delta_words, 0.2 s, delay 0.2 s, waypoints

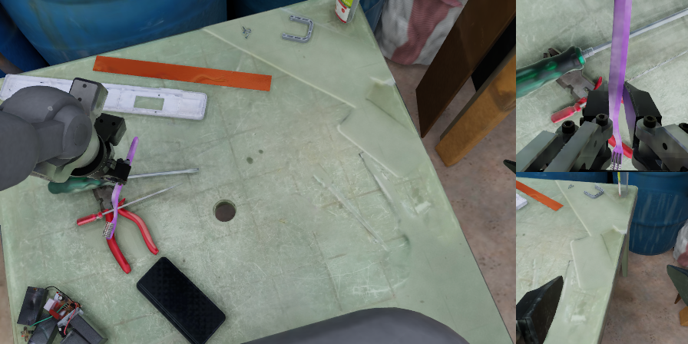R 403 673 296, -47 60 65, 81 -2 59, 88. L -242 816 293, 3 99 14, 97 0 -26, 13. Camera 916, 0 94 35, 100 0 0

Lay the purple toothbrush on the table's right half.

L right 20 tipaway 1 cw 9 close 13
